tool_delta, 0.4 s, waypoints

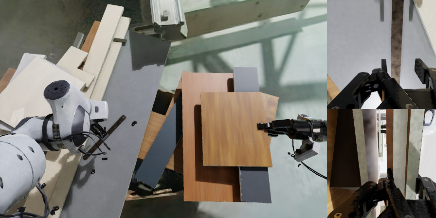R 359 828 279, -100 3 6, -3 -100 1, 30. L -251 872 276, 7 100 -2, -76 7 64, 47. Camera 913, 0 92 40, 100 0 0

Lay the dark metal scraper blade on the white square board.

R500515500495500500470 L500501501500500500501
